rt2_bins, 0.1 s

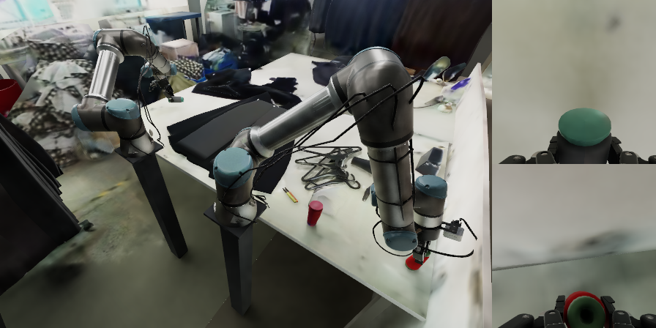R 310 -888 75, -5 -33 -94, -99 14 0, 39. L 589 821 85, 20 -24 -95, 77 63 0, 50. Camera -368 -633 847, 60 46 -66, 61 -79 -1

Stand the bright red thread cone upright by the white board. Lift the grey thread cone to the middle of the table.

0 128 128 128 128 128 128 84 128 127 132 128 128 128 225
